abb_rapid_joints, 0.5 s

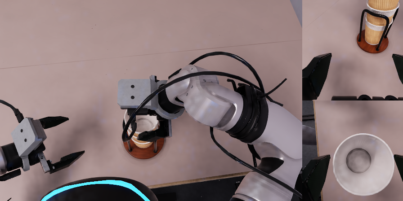R joints -81 -58 40 -23 44 74 56, 257 -45 162, 5 54 -84, 99 -11 -1, 81. L joints -15 50 16 -31 -27 50 -67, 247 105 128, 34 -84 -43, -92 -38 2, 81. Camera 70 -41 678, 39 -6 -92, -14 -99 0
T_ROB_R: MoveAbsJ [-81.3,-58.0,40.0,-22.8,43.7,73.9,56.2], vmax, fine, tool0;
T_ROB_R: g_MoveTo 81.3;
T_ROB_L: MoveAbsJ [-15.3,49.9,16.4,-31.1,-26.8,49.8,-67.4], vmax, fine, tool0;
T_ROB_L: g_MoveTo 81.5;

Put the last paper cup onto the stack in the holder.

T_ROB_R: MoveAbsJ [-87.7,-61.4,40.6,-20.4,44.1,74.3,62.8], vmax, fine, tool0;
T_ROB_R: g_MoveTo 81.8;
T_ROB_L: g_MoveTo 81.8;
